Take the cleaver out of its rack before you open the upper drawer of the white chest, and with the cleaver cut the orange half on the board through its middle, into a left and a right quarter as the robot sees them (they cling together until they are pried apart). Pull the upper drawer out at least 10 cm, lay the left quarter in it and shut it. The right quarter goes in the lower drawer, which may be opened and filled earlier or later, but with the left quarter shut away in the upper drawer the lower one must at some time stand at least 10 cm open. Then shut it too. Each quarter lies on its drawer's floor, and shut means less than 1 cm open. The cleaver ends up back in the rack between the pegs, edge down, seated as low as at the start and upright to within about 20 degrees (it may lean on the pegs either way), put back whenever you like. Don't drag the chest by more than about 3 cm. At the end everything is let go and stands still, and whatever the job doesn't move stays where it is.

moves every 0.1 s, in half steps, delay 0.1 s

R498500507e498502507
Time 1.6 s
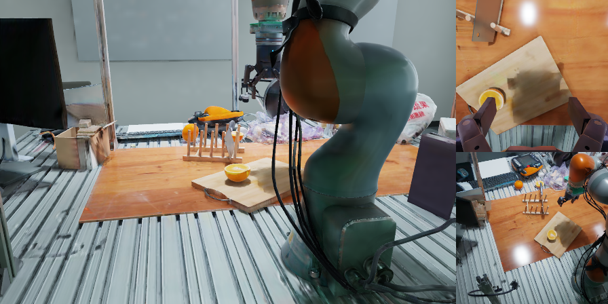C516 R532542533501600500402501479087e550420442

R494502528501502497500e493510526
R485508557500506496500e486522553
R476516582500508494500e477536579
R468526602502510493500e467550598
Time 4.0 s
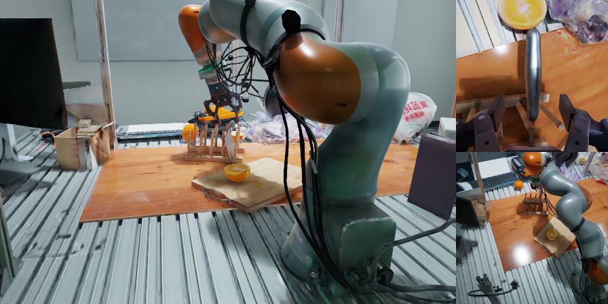C516 R502573593528596511404526510062e516475492

R514530503500500500481
R513530506500500500492
R511528502
R509518501499500498464
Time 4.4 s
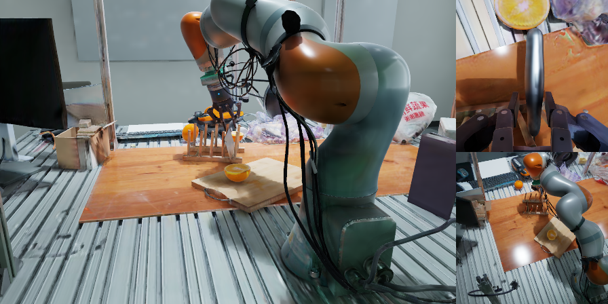C516 R503579594527596511404526510035e517476493

R506506500500500500464
R505500502500500500466
R503498501500500500478
R503500501500500500478
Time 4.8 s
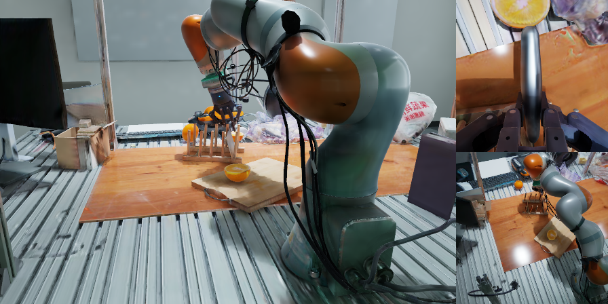C516 R504580594528596511404527510021e517476493

R503500501500500500478
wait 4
R503474501
R501448502
R497416503
R497400503
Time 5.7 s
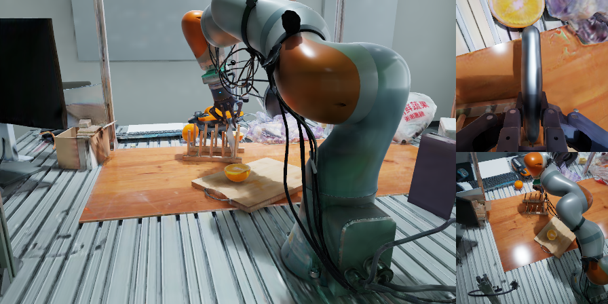C516 R505573593528595510404527509021e517475492

R496392500
R494392496
R494402496
R492412495
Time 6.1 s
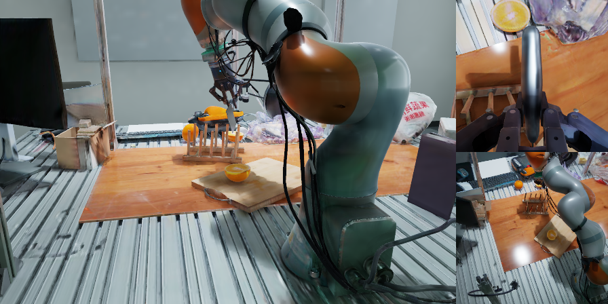C516 R505553591528595510404527510021e518471491

R493450498
R494482502
hold
hold
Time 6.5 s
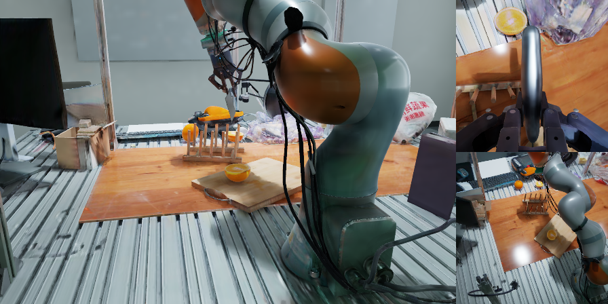C516 R504547591528596511404527510021e518469490

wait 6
R497500499e500500500
R494500496500496500490e500492496
R488500492499492503490e502478489
R484498485499488503490e504464481
R481496479499484503490e506452472
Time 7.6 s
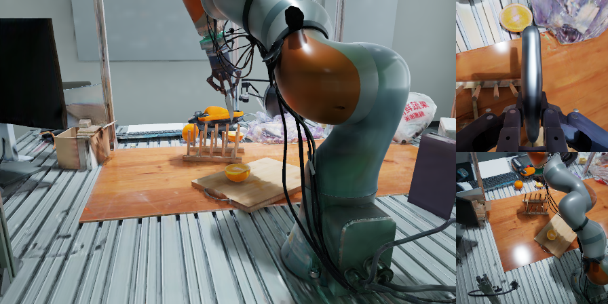C516 R502548590526596511403526504021e518465487

R475498469497478503490e508442465
R471498458498476505490e511434457
R467500446498474505490e515426449
R467500436498472505490e517424442
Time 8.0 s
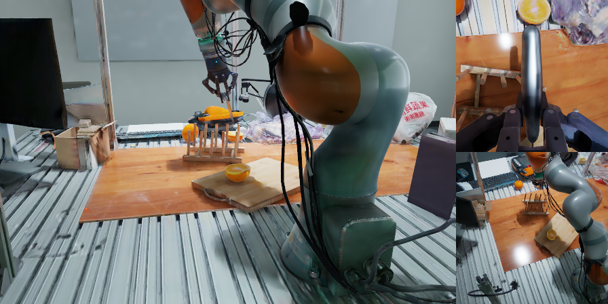C516 R497550584522597513403523489021e520455481

R465502426498470505490e519422437
R466504412498468505490e522422429
R467508401498466505490e526422424
R473510390500466504490e531426420
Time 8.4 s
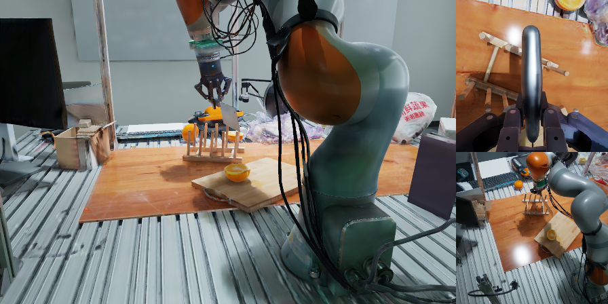C516 R490553569515598516408520467021e523441470

R479512384500466504490e534430416
R486514379500468504490e534436414
R490516380500470504490e534442416
R497518379501470504490e535450418
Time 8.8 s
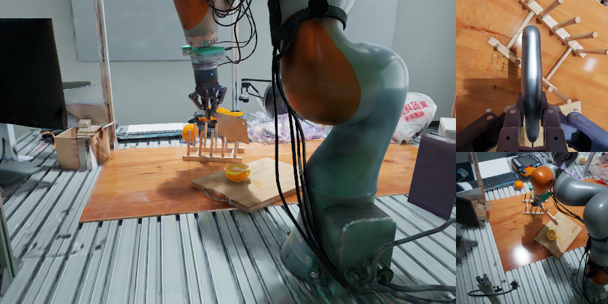C516 R486559543507598518419516443021e530428453

R503518383501472504490e536456420
R508518388501474502490e534464427
R512518401501478502490e531470435
R513516416501480502490e525478443
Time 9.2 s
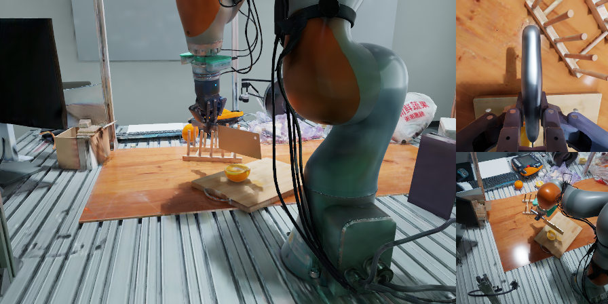C516 R486564524502598519430515430021e535421441

R515512432500486500490e523482453
R510508449502490499490e517488466
R506504470503494501490e511492479
R504500488e506496489
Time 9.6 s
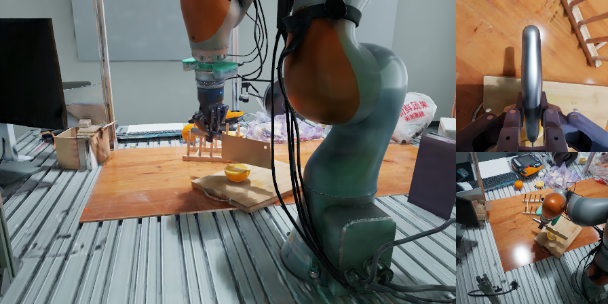C516 R488567511500598520437515424021e539418433

hold
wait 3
R501502502
R500504500
R502506499
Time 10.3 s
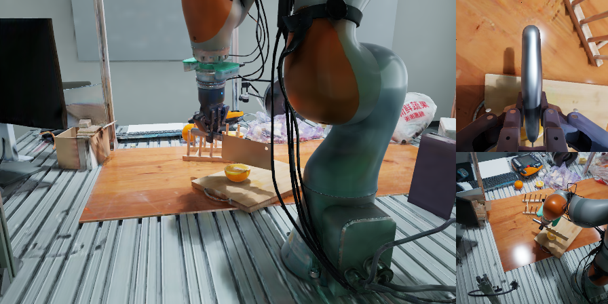C516 R489567511499598520437515424021e540417431

R502508499
R503508501
R504508500
R504508500
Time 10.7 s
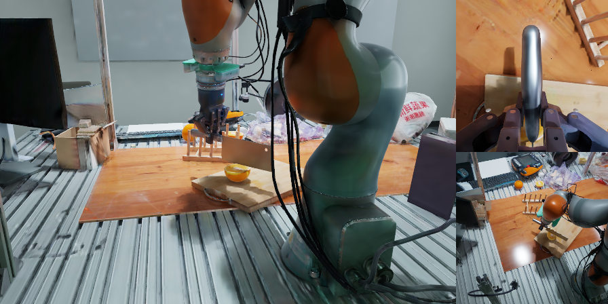C516 R488568510499598520437515423021e540418432

R504508500
R504508500
R504508500
R504508500
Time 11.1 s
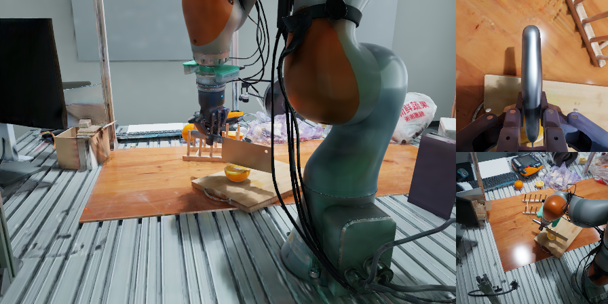C516 R489569510499598520437515423021e539418432

R504508500
R504506500
R504504500
R503504501
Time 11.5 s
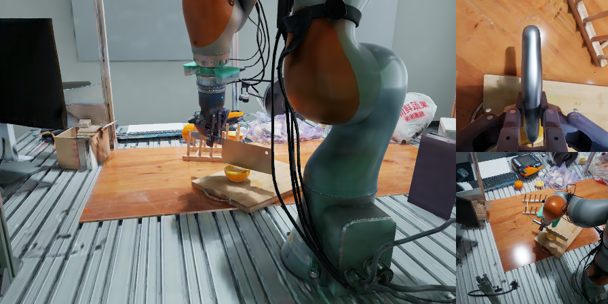C516 R489570511499598520437515424021e539418433

R503504501
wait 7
R500504500
R501506502
R502506499
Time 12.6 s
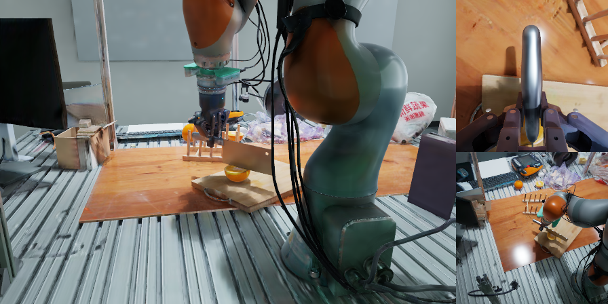C516 R489571511499598520437515424021e539418433

R502504499
hold
R500504500
R500506500
R500506500
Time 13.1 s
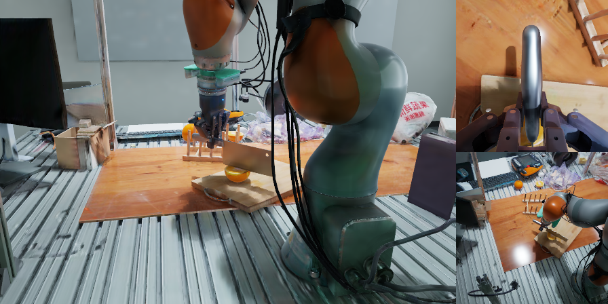C516 R489572511499598520437515424021e539418434

R500506500
R502506499
R502506499
R501506497
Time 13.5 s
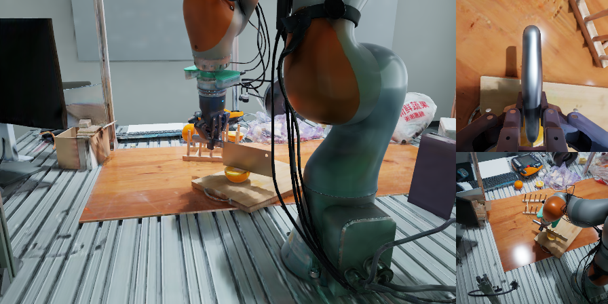C516 R489572511499598520437515424021e538418434

R500500500
hold
hold
hold
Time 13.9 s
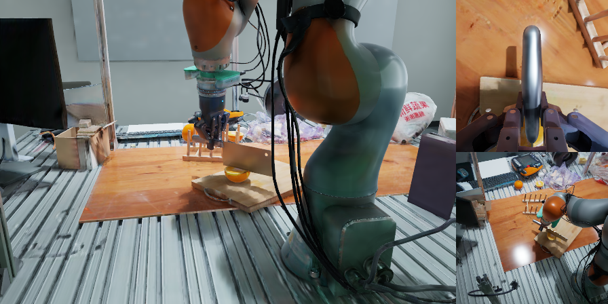C516 R489572511499598520437515424021e538418434

hold
R501496497501500502490
R500490496501498504490
R500490496
R500492500
R498496501
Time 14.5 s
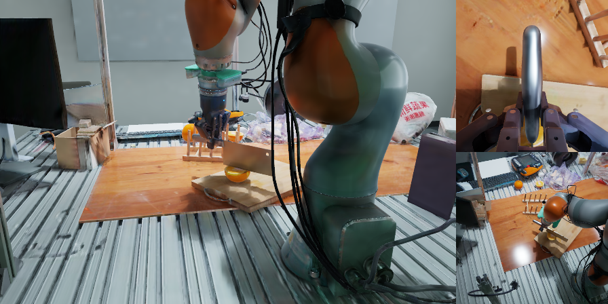C516 R489572510498598520438515423021e539418433

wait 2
R499500503
R499502503
hold
R500504500
R500506500
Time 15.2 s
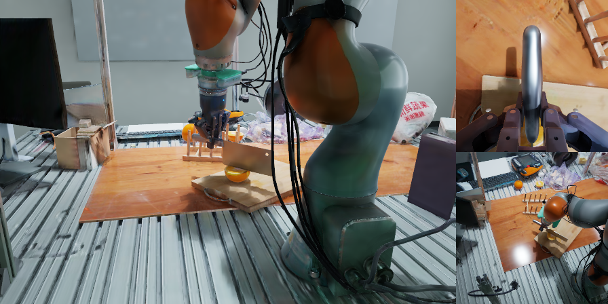C516 R489571511497598521438515423021e539418433

R500506500
R502506499
R502506499
R502506499
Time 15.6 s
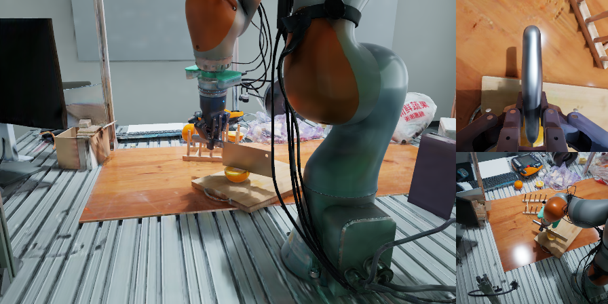C516 R489572511497598521438514423021e539418434

R503508501
R503508501
R503506501
R503506501
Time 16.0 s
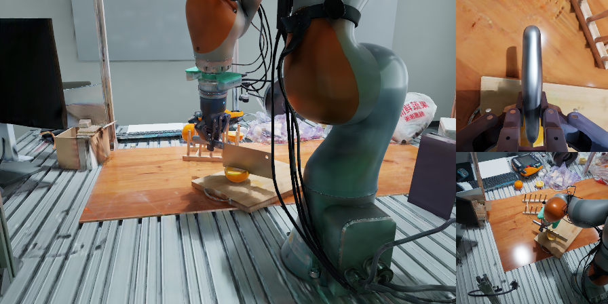C516 R489573511497598521438514423021e539418434

R503506501
R503506501
R503506501
R501506502
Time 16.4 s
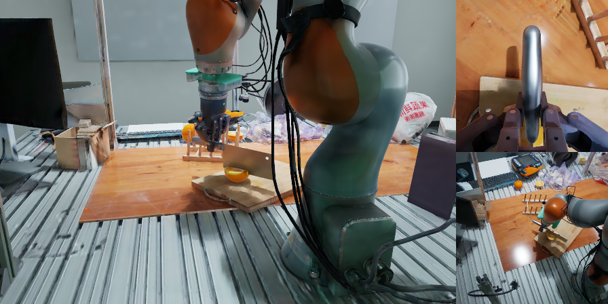C516 R489574511497598521438514423021e538419435

R501506502
R501506502
R501506502
R501506502
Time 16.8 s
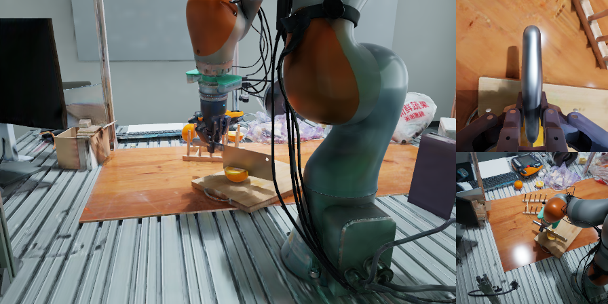C516 R489575511497598521438514423021e538419435

R502504499
R502506499
R502506499
R500506500
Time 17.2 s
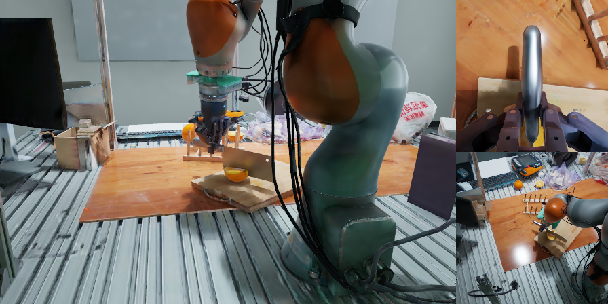C516 R490576511497598521438515423021e538419436

R500506500
R501508502
R503508501
R502506499
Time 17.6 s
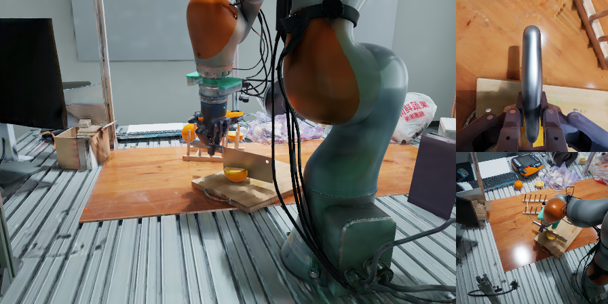C516 R490577511497598521438515423021e538419437

R502504499
R500504500
R500506500
R501508502
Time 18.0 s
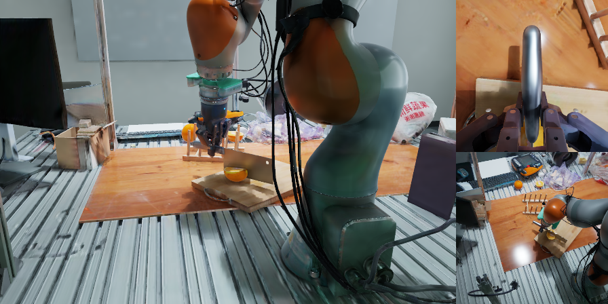C516 R490578511497598521438515423021e537419437

R503508501
R502506499
R502506499
R502506499
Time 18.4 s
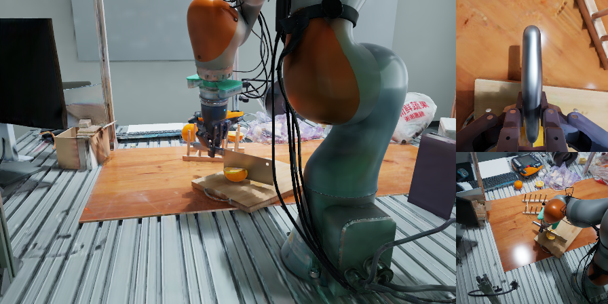C516 R490579512497598521438515423021e537420438

R500506500
R500506500
R501506502
R501506502
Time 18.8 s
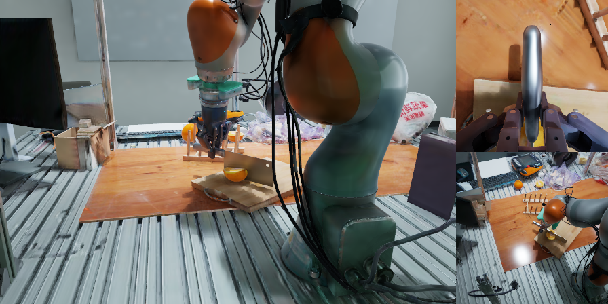C516 R490579512497598521438514423021e537420438

R500506500
R500506500
R502504499
R502504499
